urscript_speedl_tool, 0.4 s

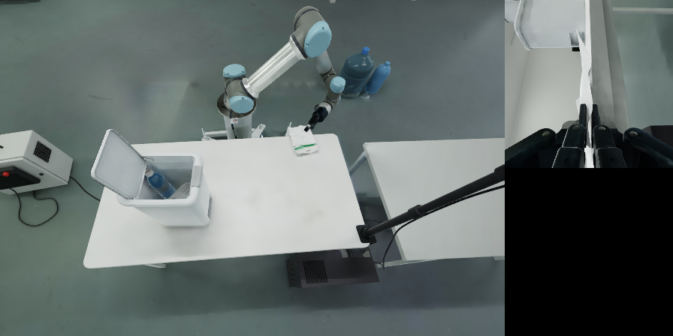R 306 952 761, -65 4 -76, 2 100 3, 6. Camera 959, 0 88 48, 100 -1 0

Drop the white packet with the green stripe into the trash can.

speedl(in_tool([0.003, -0.034, 0.004, -0.02, -0.01, -0.04]), a=5)
rq_move(255)
